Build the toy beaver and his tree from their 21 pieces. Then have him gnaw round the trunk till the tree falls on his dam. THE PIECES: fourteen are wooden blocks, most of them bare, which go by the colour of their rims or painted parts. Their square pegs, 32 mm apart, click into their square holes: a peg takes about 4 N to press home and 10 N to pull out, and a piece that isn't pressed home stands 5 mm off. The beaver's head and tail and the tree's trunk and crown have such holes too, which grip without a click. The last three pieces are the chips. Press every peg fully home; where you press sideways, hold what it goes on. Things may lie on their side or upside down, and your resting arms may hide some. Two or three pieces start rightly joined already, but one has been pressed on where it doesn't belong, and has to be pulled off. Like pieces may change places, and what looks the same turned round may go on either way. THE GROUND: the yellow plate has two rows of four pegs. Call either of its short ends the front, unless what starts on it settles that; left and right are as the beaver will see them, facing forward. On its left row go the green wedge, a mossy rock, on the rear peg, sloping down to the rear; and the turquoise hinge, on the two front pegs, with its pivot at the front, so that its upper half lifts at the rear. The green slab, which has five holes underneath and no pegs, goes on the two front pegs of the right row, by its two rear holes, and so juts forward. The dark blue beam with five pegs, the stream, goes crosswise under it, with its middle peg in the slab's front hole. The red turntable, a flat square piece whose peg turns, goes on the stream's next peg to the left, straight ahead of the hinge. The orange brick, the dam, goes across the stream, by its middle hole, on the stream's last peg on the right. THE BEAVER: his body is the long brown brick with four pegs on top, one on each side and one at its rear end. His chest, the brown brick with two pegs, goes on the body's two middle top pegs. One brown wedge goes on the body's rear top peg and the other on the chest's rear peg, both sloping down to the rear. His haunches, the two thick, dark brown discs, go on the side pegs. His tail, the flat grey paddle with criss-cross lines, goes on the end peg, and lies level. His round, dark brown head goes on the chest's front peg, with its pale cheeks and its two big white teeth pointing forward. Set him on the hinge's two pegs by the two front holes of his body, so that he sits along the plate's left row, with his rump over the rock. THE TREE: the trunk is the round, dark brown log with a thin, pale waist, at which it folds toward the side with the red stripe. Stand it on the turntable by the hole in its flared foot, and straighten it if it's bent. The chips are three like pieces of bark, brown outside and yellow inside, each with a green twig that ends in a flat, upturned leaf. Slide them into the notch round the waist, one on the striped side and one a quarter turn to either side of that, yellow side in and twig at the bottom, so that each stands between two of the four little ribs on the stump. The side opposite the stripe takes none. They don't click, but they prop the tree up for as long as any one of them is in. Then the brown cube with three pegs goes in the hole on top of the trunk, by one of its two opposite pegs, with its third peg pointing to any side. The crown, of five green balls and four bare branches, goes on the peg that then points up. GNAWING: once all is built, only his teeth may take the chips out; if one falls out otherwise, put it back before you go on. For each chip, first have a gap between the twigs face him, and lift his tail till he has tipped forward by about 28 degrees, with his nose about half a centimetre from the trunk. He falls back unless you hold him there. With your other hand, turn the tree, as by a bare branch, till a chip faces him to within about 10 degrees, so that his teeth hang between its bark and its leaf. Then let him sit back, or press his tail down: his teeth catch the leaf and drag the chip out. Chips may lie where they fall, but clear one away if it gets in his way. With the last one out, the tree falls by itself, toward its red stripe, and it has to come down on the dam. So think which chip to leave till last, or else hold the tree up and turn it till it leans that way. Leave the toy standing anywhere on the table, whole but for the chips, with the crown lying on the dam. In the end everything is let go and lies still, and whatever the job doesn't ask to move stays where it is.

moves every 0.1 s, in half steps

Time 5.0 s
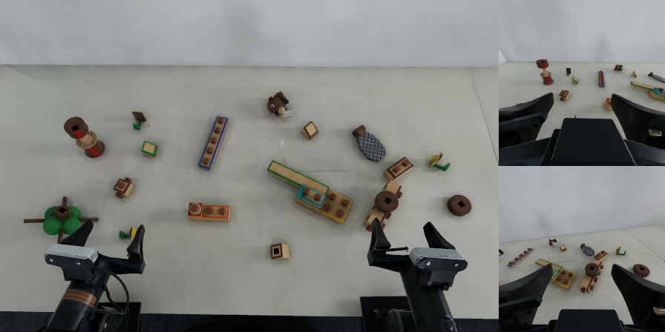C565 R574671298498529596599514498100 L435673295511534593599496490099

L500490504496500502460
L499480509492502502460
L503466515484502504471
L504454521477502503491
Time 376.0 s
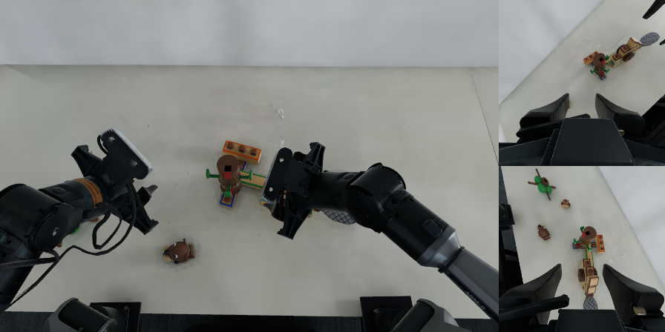C565 R509655309450581532532482593069 L453640307523579557572526436044

R335552474490446497500 L453388478538476474500
R346570460489448496500 L466416478530484480500
R352582452489452496500 L476436482524488486500
R369594443487456495500 L488456489515494490500
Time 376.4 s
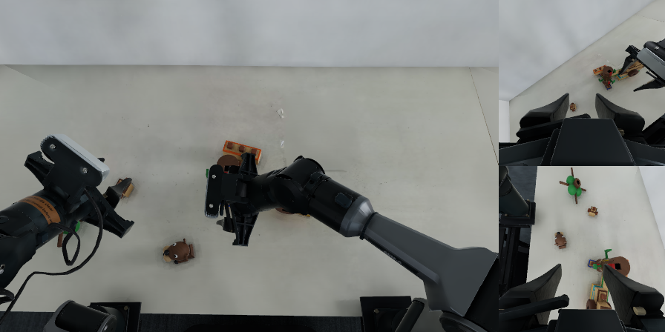C565 R485668304447584512504489599069 L447629304523568570581527447044

R380604436486458492500 L497470494510498494500
R402610434486464492500 L500476496507500495500
R418612434487470490500 L502480497506500497500
R439600449491478492500 L502480497506500497500
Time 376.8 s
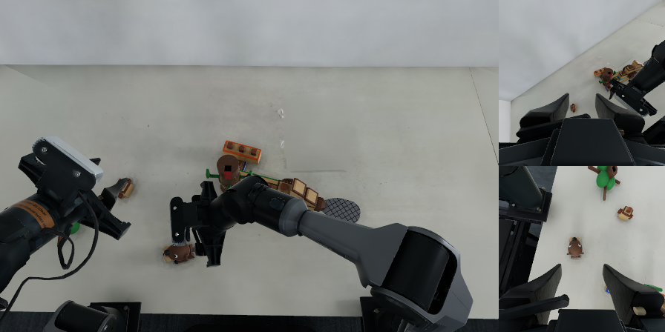C565 R470687294452588496485497599069 L447627304524566571581527448044

R451588460492486493500 L501480498506500497500
R463562476497492498500 L499484497
R468544484 L498490499
R475522490 L500496500
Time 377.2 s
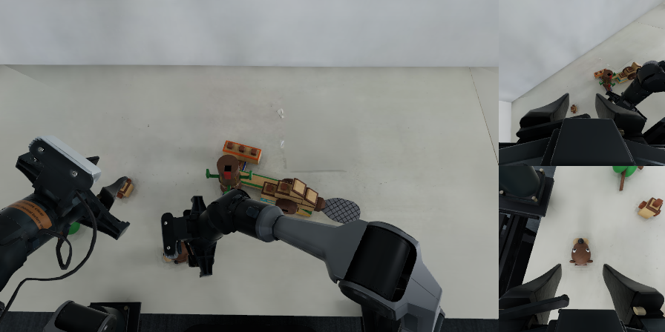C565 R466698291455589492482499598069 L447626303524565572581527449044

R482508492
R486500492
R487498490
R487498490
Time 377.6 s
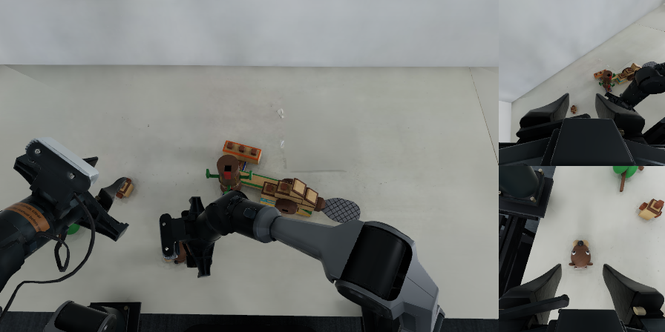C565 R465698291454589492481499598069 L447625303525564573582527449044

R491500492
R496500495
hold
hold
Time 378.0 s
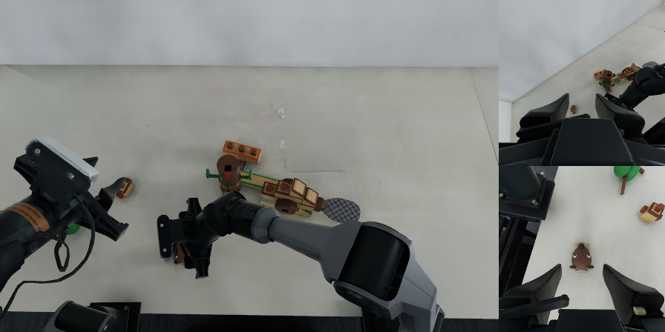C565 R464698290454588492481499598069 L447625303525564573582527449044

hold
R498512499496498507500
R495526501495496513500
R489536498497496510500
R488544500
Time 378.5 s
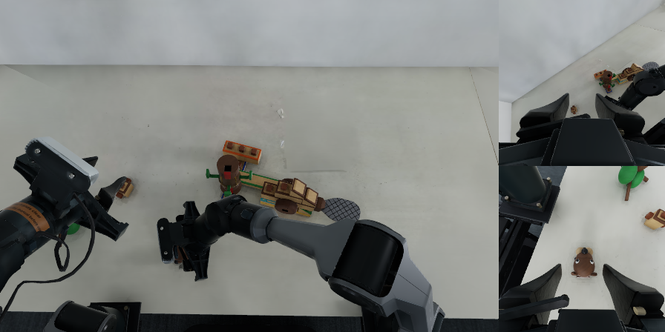C565 R461701289449585488477500597069 L447625303525564573582527449044

R488540500
R487536499
R487526499
R487518499
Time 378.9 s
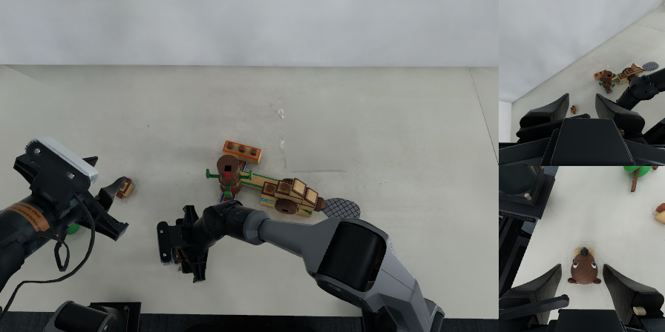C565 R460708288450586488478501598069 L447625303525564573582527449044

R492508502
R495502504
R497500505
R497498505
R498498503
R500498504
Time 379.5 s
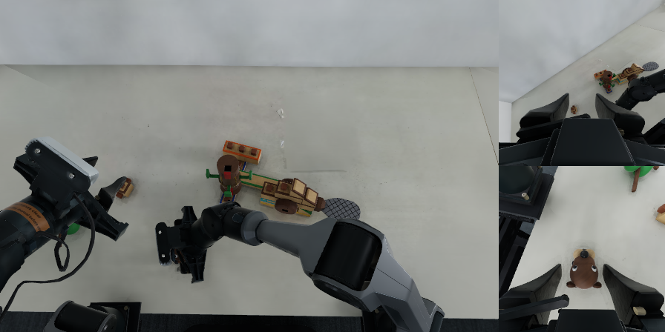C565 R459708288450586488478501598069 L447625303525564573582527449044

hold
hold
R499500502502500501460
R500500500500500500460
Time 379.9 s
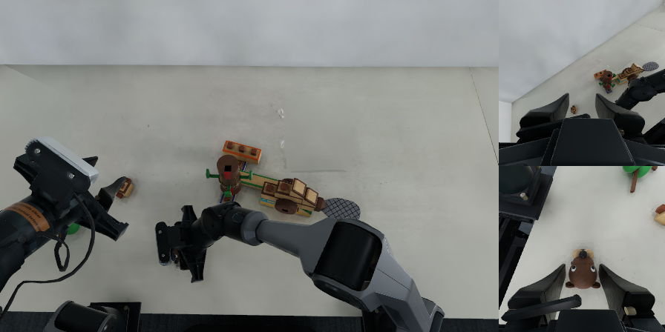C565 R459708289449585489478500598050 L447625303525564573582527449044

R502500501500500500460
R501500498500500500460
R501500498500500500460
R501500498500500500460
